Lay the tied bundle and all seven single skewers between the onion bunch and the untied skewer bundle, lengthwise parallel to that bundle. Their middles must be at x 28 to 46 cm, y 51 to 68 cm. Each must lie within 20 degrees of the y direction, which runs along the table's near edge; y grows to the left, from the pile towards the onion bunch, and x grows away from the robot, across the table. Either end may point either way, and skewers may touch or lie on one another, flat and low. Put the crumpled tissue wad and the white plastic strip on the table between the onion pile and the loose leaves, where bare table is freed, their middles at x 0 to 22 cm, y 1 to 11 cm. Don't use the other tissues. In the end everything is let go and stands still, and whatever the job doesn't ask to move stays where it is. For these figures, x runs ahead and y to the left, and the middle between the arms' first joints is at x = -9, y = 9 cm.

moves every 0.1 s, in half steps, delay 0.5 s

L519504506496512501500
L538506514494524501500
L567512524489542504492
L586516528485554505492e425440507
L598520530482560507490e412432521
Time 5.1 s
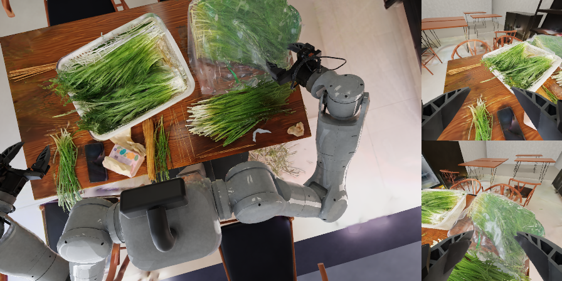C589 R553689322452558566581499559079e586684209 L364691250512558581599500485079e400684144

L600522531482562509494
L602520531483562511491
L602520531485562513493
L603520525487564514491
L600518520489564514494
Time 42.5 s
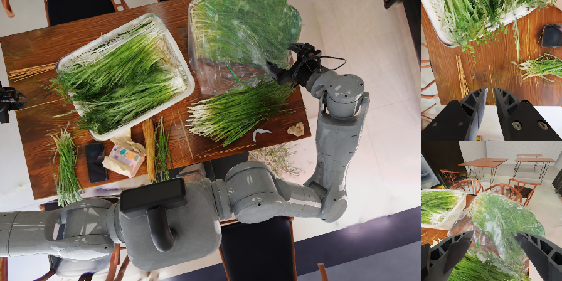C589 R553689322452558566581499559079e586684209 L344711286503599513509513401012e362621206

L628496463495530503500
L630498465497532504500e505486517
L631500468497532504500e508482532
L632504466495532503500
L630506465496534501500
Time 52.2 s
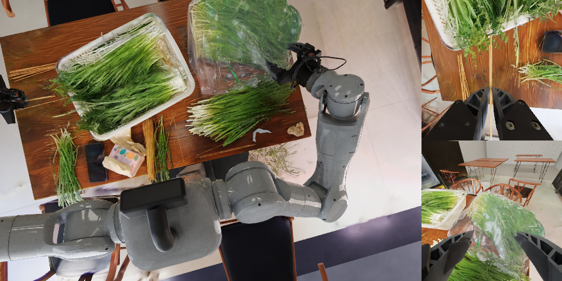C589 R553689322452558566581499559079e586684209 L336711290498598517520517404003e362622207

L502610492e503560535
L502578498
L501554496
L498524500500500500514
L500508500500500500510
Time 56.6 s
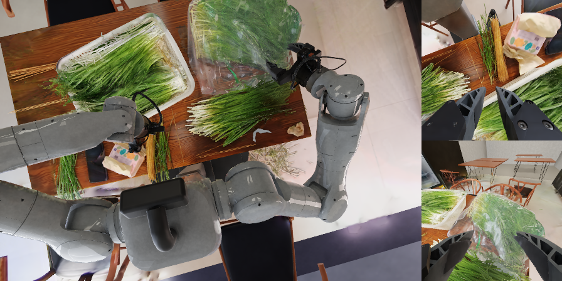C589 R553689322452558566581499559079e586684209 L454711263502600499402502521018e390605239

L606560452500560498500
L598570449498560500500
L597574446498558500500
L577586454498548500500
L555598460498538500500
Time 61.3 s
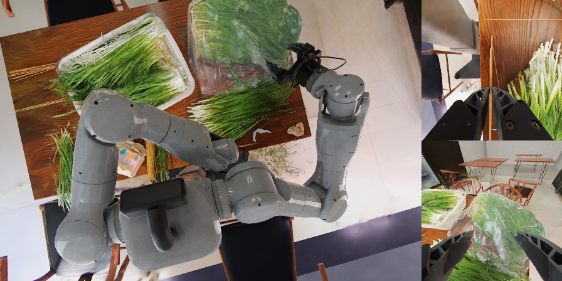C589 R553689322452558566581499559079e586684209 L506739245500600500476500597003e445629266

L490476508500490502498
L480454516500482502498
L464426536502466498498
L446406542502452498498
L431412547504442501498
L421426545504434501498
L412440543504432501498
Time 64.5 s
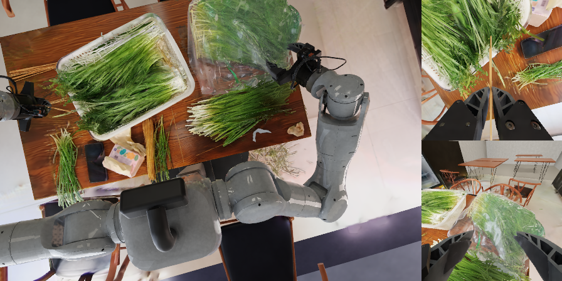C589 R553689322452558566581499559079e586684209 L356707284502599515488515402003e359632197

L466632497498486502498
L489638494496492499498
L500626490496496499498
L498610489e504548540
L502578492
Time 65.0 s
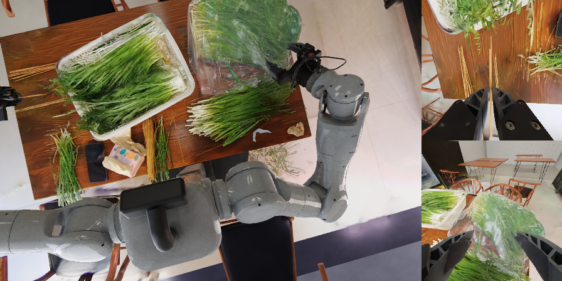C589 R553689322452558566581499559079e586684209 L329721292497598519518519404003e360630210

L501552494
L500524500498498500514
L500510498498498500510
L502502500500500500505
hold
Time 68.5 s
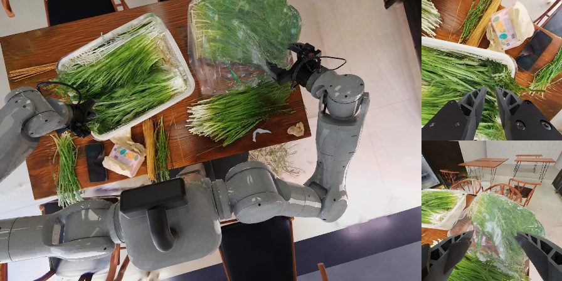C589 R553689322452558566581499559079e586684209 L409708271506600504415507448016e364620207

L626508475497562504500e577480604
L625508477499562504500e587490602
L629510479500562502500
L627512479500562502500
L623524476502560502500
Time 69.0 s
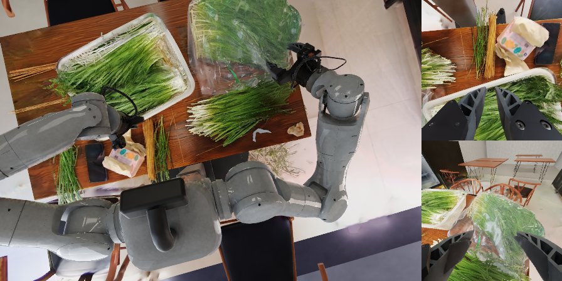C589 R553689322452558566581499559079e586684209 L439710266504600501400504495016e378609228

L622534472502558500500
L613550466498556500500
L607562465498552500500
L600574461498550502500
L594580460498548502500
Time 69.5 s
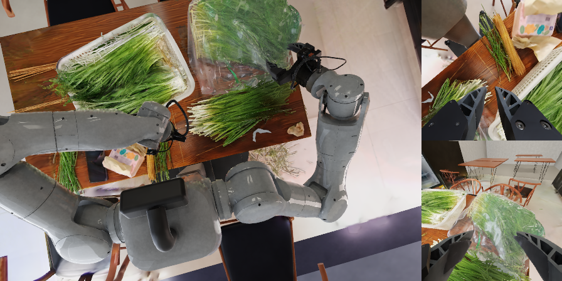C589 R553689322452558566581499559079e586684209 L471713261500600500413500549016e403608251

L572592466498538500500
L551602470498530500500
L523584478497518504500
L507564487497510504500
L501534496
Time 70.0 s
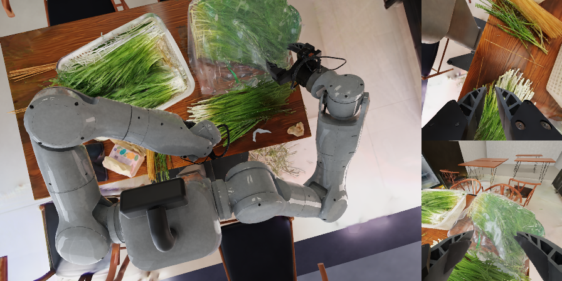C589 R553689322452558566581499559079e586684209 L498729252500600501447499585016e431620264

L497512495
hold
hold
L500510500
L500516500500498500500
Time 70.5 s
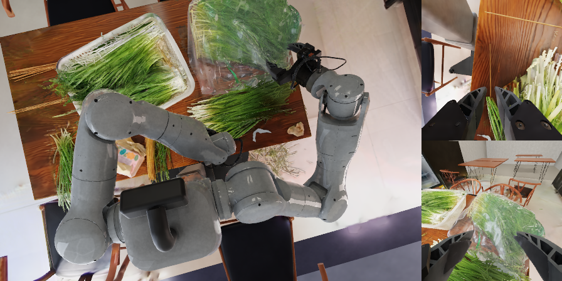C589 R553689322452558566581499559079e586684209 L505747248500600500461500592016e444634267

L498520500
L498520500
L500520498
L500520498e515502497
L500514500e513496497
L497506505
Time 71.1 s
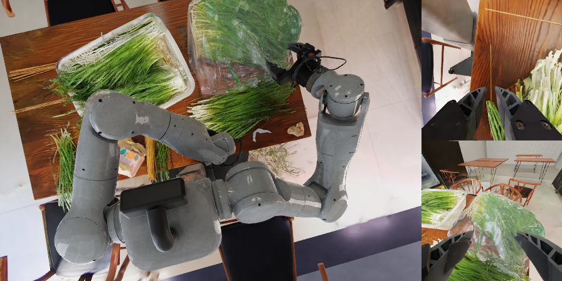C589 R553689322452558566581499559079e586684209 L505750248500600500460500592016e446636267

L499504504
L500504502
hold
hold
hold
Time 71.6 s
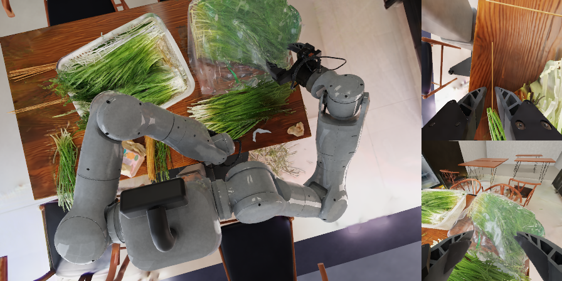C589 R553689322452558566581499559079e586684209 L505754247500600499460501592016e447637267

hold
L500502502500500500484
L500502502500500500484
L498500498500498500495
L498498500
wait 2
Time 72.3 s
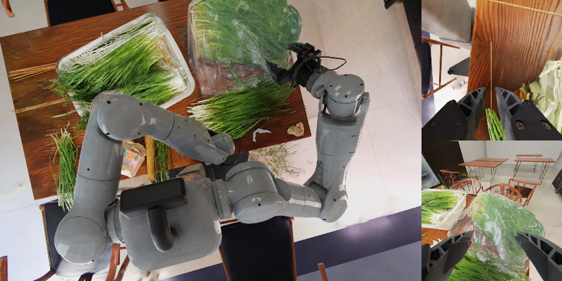C589 R553689322452558566581499559079e586684209 L505754248500600500460500592003e448637267

L498490491
L498484479
L499474473
L497466473
L497456485
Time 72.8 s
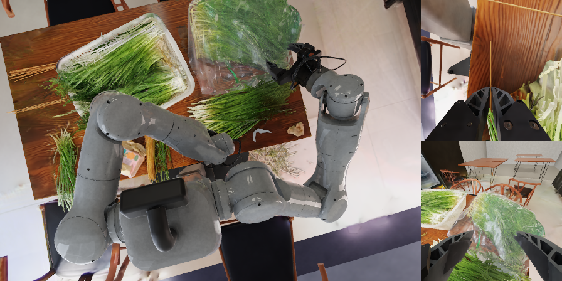C589 R553689322452558566581499559079e586684209 L505754248500600500460500591001e447636267

L498448498
L500450502
L500456502
L498476502
L500492502
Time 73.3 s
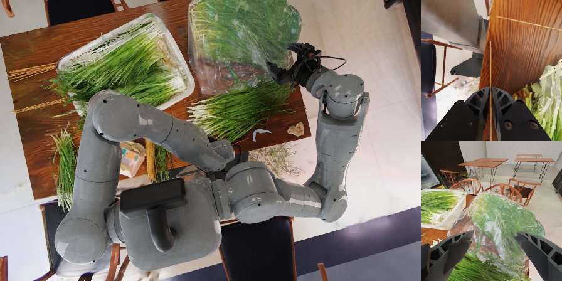C589 R553689322452558566581499559079e586684209 L504747242500600499459500591001e446633266

hold
hold
L491478513
L483456523500496500500
L469428541500482500500
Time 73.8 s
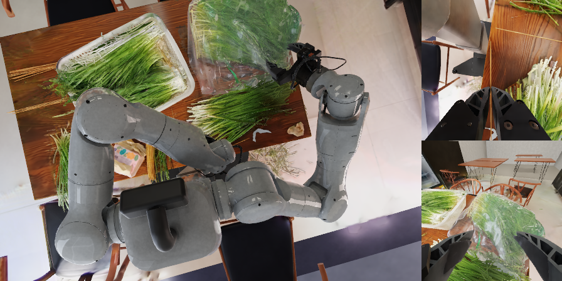C589 R553689322452558566581499559079e586684209 L504739242500600500459500591001e441625266

L455410552502474500500
L439412559504456499500
L424422552502442498500e402436461
L413438545502436500500
L410452539502432500500
L401466533502432500500
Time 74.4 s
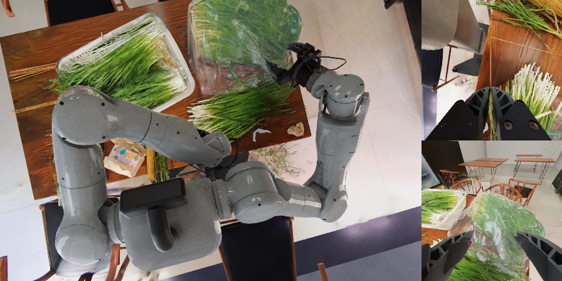C589 R553689322452558566581499559079e586684209 L496723251499600499445501583001e429617262

L392472529502434498500
L379482522500434498500
L374488519498432498500
L370494514498432498500
L369498514501434496500
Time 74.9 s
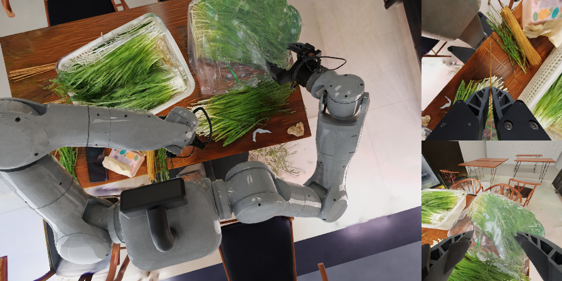C589 R553689322452558566581499559079e586684209 L476710260501600499409501542001e406606251

L369500512501436496500e397554393
L369500512501436496500e408566391
L372500515501436494500
L372498519503438495500
L373500523503440495500
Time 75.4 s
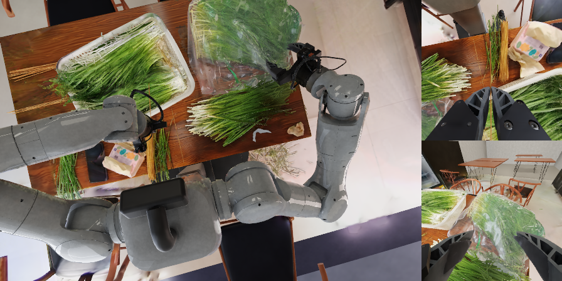C589 R553689322452558566581499559079e586684209 L443707265504600501402504482001e379608230

L373500523503442495500
L370500526505444497500
L372502529505448497500
L373504531505452497500
L371504533504452499500
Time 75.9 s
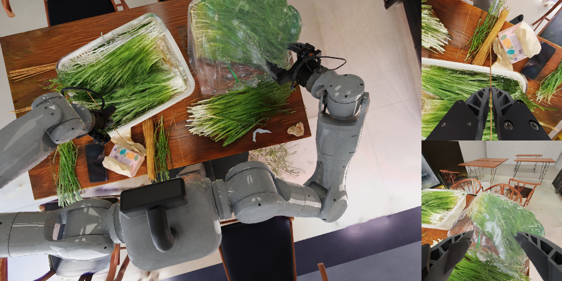C589 R553689322452558566581499559079e586684209 L409707270505600505427508432001e361624204

L371504533504454499500e500494500
L368504534504456499500
L366504534502458500500
L367506532502458500500
L372524529502458500500
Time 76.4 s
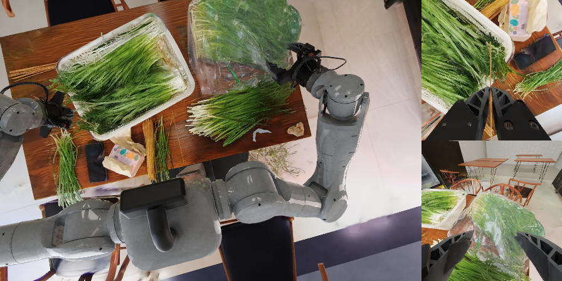C589 R553689322452558566581499559079e586684209 L376707277504599512465512407001e358636193

L376538530504460501500
L402578519502468502500
L431608510500476502500
L466630497496486499500
L487636493496494501500
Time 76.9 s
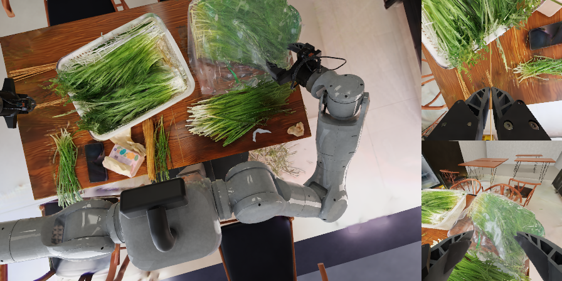C589 R553689322452558566581499559079e586684209 L343709287500599517503517401001e359632200

L498624489
L500610490496498499500
L499578494
L499554494
L500524500500500500514
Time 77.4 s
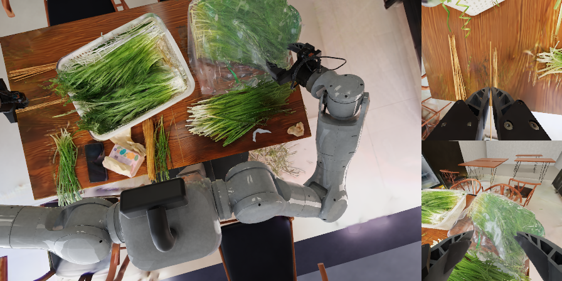C589 R553689322452558566581499559079e586684209 L328735291496598519521519404001e360635213

L500508498498500500512
L500500500500500500507
hold
hold
hold
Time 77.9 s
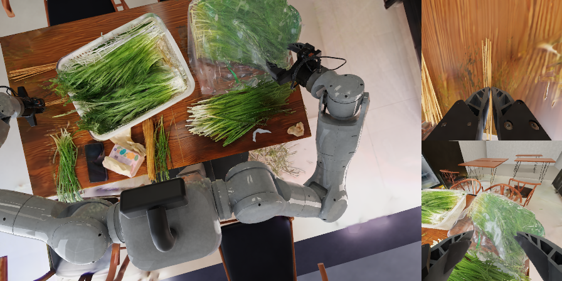C589 R553689322452558566581499559079e586684209 L328752290496598517522518404004e361641221

hold
hold
hold
hold
R509508486495490495500 L500476500
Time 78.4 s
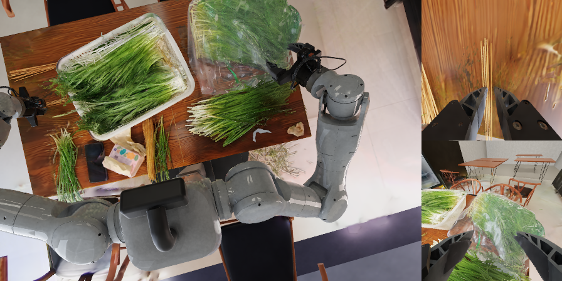C589 R553689322452558566581499559079e587683209 L328752290497598517522518404012e360641221

R520518473489480492500 L498450500
R542534455481470484500 L497412504
R551544439476460477500 L499386504
R559550430477454471500 L509370506502502500500
R562552429478452469500 L518368504
R562552427480452467500e519436508 L554388495500512500500
R560548428483452466500e514442503 L585408485500520500500
R560554425485452464500 L615444479498524498500
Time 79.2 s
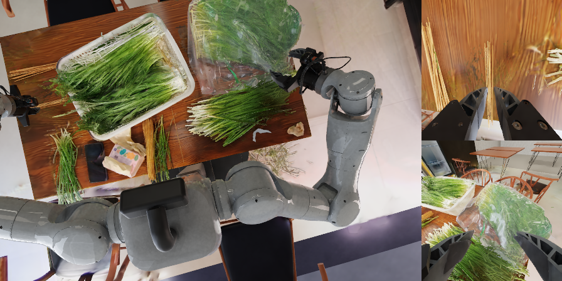C589 R561696311445572543560498580079e592672208 L328733289496599516522516404012e359635212

R558554426489450465500 L625470477498526498500
R555566421491450463500 L633486470495530497500
R551574421495448464500 L633490470494530499500
R538584422499450473500 L629494469496528501500
R532592425500452478500e481534445 L630494465496530499500
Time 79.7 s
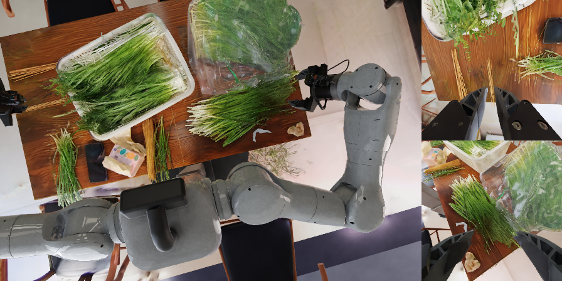C589 R574707294457589512522498598079e596659208 L343711285497599515511515402012e359631201

R523596429501458484500e478546447 L630496465494532499505
R507594448506464493500 L630498465494532501505
R505572458501474494500 L628502465495536503500
R503552466499482496500 L628504461496538501500
R499526484500490498500e489522485 L626506461493540503500
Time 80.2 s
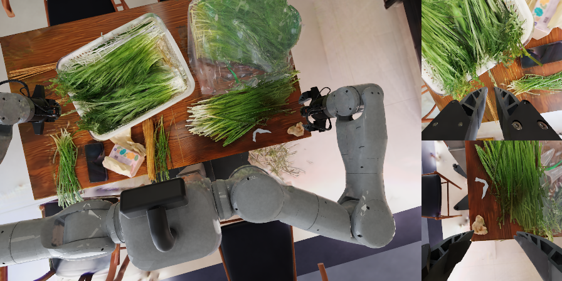C589 R589727274486599495473501596079e594653200 L376709277501599510486510402012e359631196

R498508491e492524490 L625510460493542503500
R497500505 L625512458495544503500
L625514458495544503500
L627516459495546503500
L627516459495546503500
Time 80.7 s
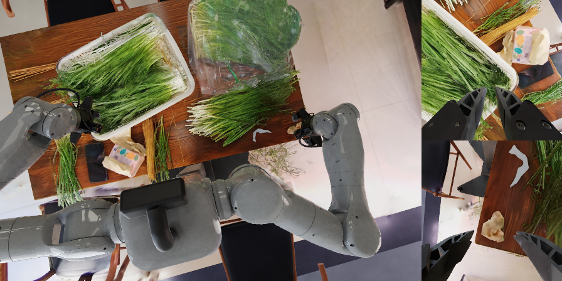C589 R591744265493600495453501588079e591659192 L413709268503600506453506412016e364620208

L620534461495548503500
L615550464497548504500
L595578473497544504500
L577602481498542502500e598564608
L552616486496532501500e580580588
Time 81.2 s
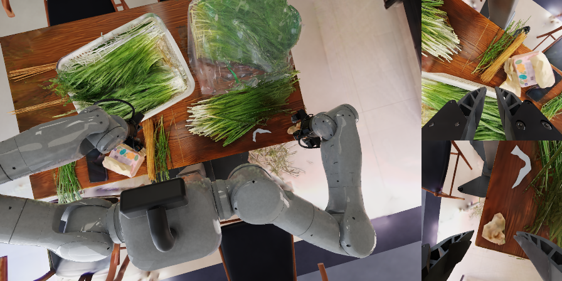C589 R590744265492600496453500588079e590661191 L442712260502600502425503434016e378611231

L535620487494526501500
L518594491496520501500
L510568492496514501500
L505534495498506502500
L501512496
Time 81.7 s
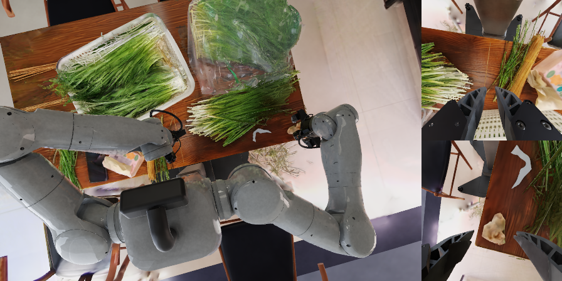C589 R590744265492600496453500588079e590661191 L465733255501600502406501467016e402617257

hold
hold
L501502496
hold
hold
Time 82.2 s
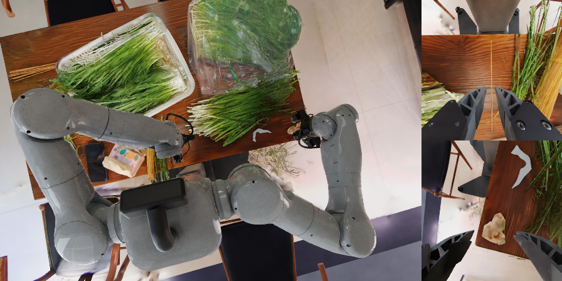C589 R591744265492600496453500588079e590661191 L468747255500600500403500478016e411627265

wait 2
R502506498500498500500 L498506500
R505512497500494500500 L498512500
R504516499500494500500 L498516500
R504516499500496500500 L498516500500498500500e520494504
R502514500500496502500 L500514500e524490503
R502514500 L497512505
R502516502e496514499 L497512504
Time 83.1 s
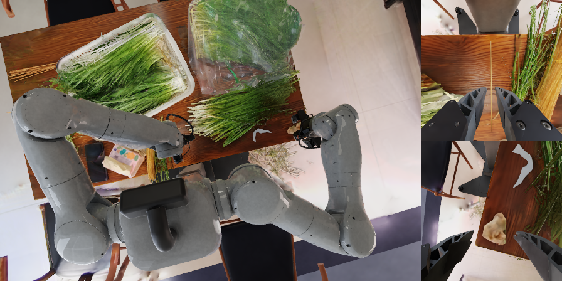C589 R591745265493600496451500587079e590661192 L468749254500600500403500477016e412628266

R500516502e496516499 L500514502
R498512502 L500512500e520494502
R498508500 L500508500e522488500
R498506500 L497504505
R498506502 L499502504
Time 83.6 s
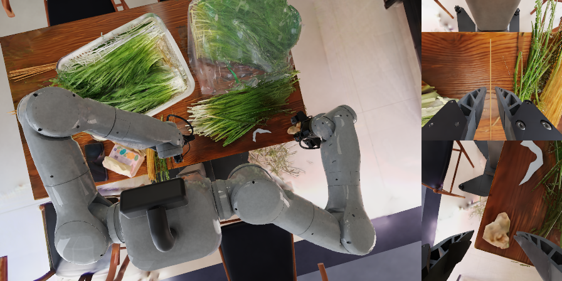C589 R592749265493600495448501586079e590662192 L468752254500600500403500476016e416628267

L499502504
L499502504
hold
hold
hold
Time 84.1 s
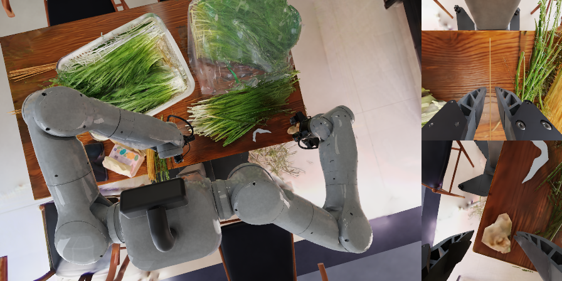C589 R592751265492600495449500586079e590664192 L468754254500600499403500477016e418628267

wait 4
L499500504
R500500500500498500460 L499500504500500500484
R500500500500498500460 L499500504500500500484
R500500498500500500460 L498500502502500500495
R500500498500500500460
R500500498500500500460
R500500500500500500460
R500500500500500500460
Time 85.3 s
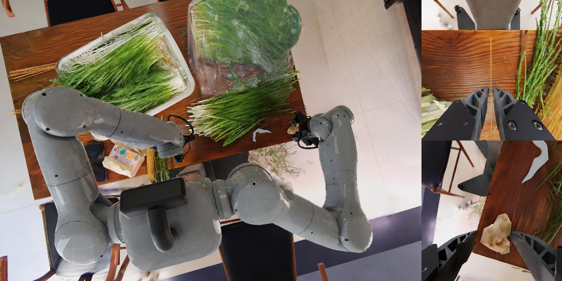C589 R592751265492600495448500586045e590664193 L468754254500600499403500477001e419628267

R500484500 L500484498500498500500
R500468500 L503470495500494500500
R497456504502498500490 L515458485500486498500e498472491
R495450505502496500490 L521456476500478498500e500478492
R494454507500494498490 L523460478500480498500
R494458507 L521464478500482498500
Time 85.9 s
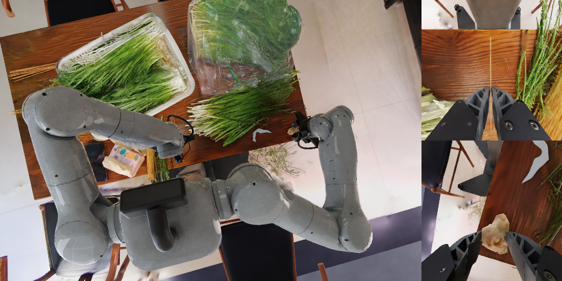C589 R592749265492600495448500586042e590663192 L468753253500600500403500475001e418626266

R497476505 L515478489500490498500
R500492502 L507492495
hold
hold
hold
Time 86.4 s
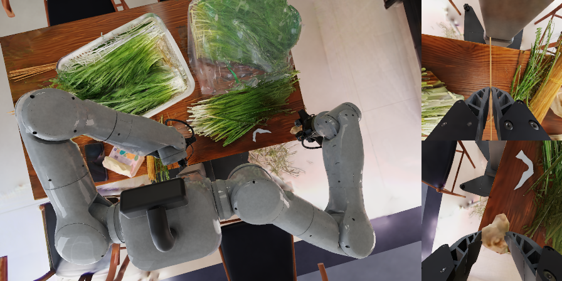C589 R591739266492600495446500584042e590661191 L471744249499600500409499459001e417623265

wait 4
R493484505500496502490 L509486498500486500500
R485468511497494504490 L517472497500472500500
R470458518497490504490 L528452493500456498500
R457456522499488504490 L533436490500442498500
R442456523500484502490 L526418495500436498500e465500491
R432458525498482502490 L513406498498434498500e475450472
R418472522498478502490 L470408516505440497500
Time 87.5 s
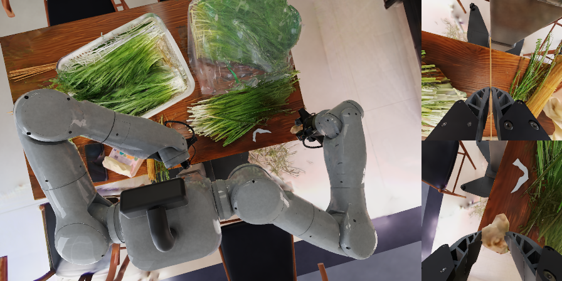C589 R589735267491599494444500583042e591659193 L473740248500600500414500449001e415623265

R412484521500476500490 L430412531509442498500
R406490520500476500490 L397442536506460499500e401420396
R404492519500476500490 L377472540506476499500e401440384
R404492519500476500490 L366486536506478501500
R404492519500476500490 L367488532505478503500
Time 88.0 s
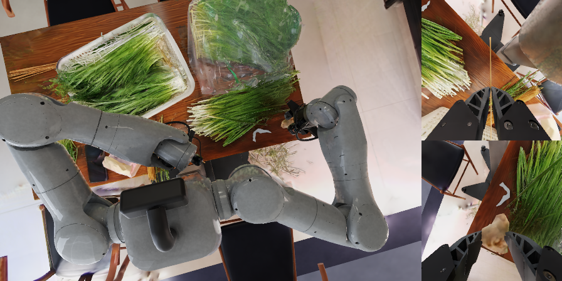C589 R571724273490599490432500573042e595654203 L472718248501600499463499407001e402617255

R404492521502476500490e501500594 L369488530504478501500
R404492519502476500490e496494601 L369488532502478498500e448496377
R403490517502474500490 L369490532502478500500e460504388
R403492513502474500490 L366488536506478501500
R405494505502474498490 L370492535504480499500
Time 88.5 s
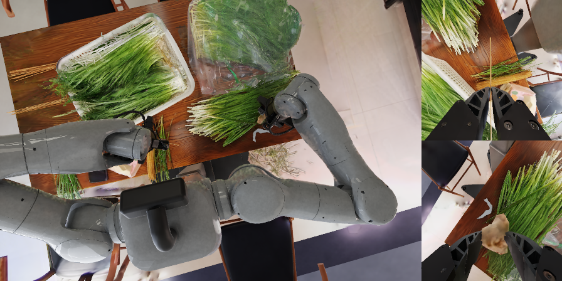C589 R549722277492599488420500560042e597652220 L444711257501600505482505402001e381606230

R406496499502472498490 L368494534504480499500
R406498493502470498490 L366494536504480501500
R406500489503472496490e427438608 L368496536504482501500
R406502483503470496490e414434601 L368500536504486501500e483534474
R413500484507470497490 L366502536504486501500e480538486
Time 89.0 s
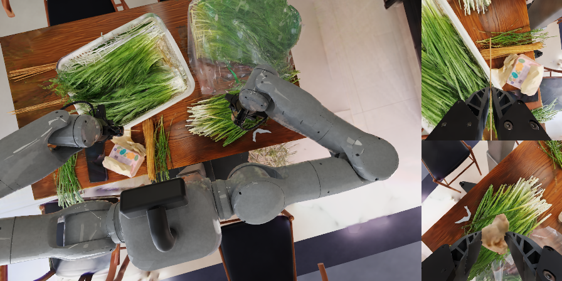C589 R524720280494599488410499543042e592645246 L411708265501600508498508400001e369608204

R411502478506470499490 L368504536504486499500
R410504471504470499490 L366506534504488501500
R410508469504470499490e383464562 L367508532504488503500
R410512469506470499490e377466550 L367508532502488500500
R418520473509472498490 L370522535502488500500
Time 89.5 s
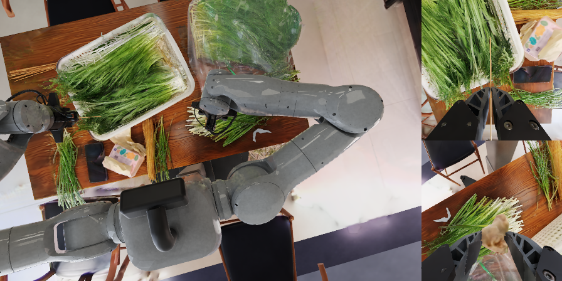C589 R497720276498600490401499516042e571633273 L374707276499599513511513401001e364616195

R418528471506472499490 L371536533504488503500e491528555
R439554479502476500490 L401576523502492502500e490540557
R460578486502482500490e413512515 L428608514500494502500
R484584489500490498490e427508508 L463632501
R496578499501492496490 L487636495
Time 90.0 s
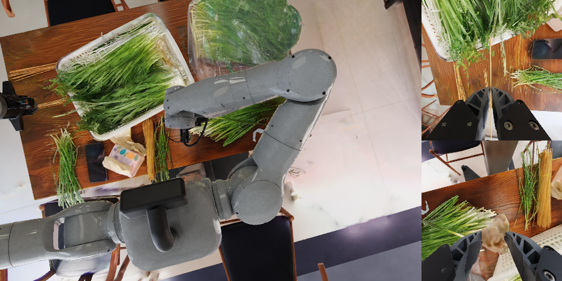C589 R474724268500600495400500490042e545628287 L341710286498599517519517403001e362622202

R500568502 L500626490
R502562498500496500490e455508499 L500612490
R502548498e454492495 L499580494
R507534506 L499556494
R503516507500500498517 L498526500500500500514
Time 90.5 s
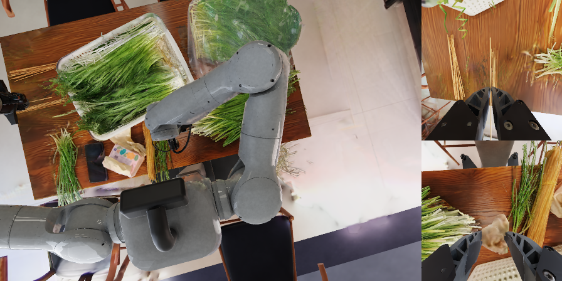C589 R466740266500600497402500478042e527630291 L328735290496598519522519404001e361630215

R501506504500500498517e490496498 L498510498500500500511
R500502502500500500514e490492498 L500500500500498500507
hold
hold
hold
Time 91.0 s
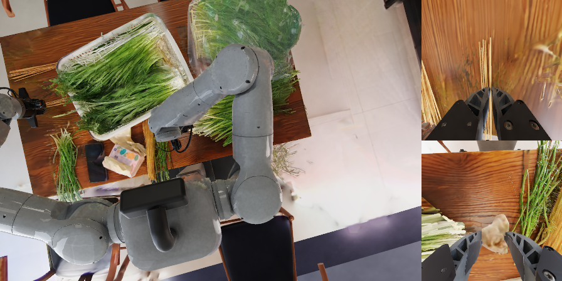C589 R466750265500600496403500477044e519632291 L329753289496598517522518404004e362638223

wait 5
R500476502 L498476500
R500450500 L498452500
R500412502e526430481 L495412503
R502388502502502500500e542418474 L498386502
R532388521502514500500 L505370505502504500500
R563402529498524502500 L514368501502508498500
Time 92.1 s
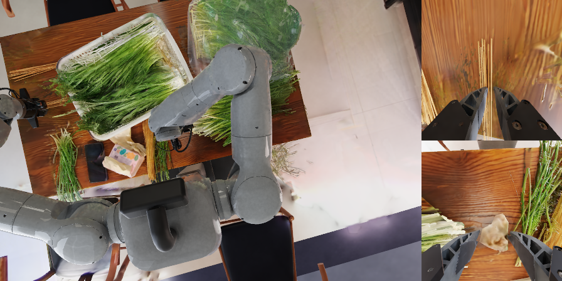C589 R467749265501600496403500477058e520629290 L329751288496598517523517404011e361636221

R594438542498536502500 L547386489503518496506e494482427
R611470545496544501500 L578406477501528494506e492500419
R622488541492546500500 L610440473500536488510
R621490539493546503500 L619466469500540488507
R623494527495548503505 L624484462496542489510
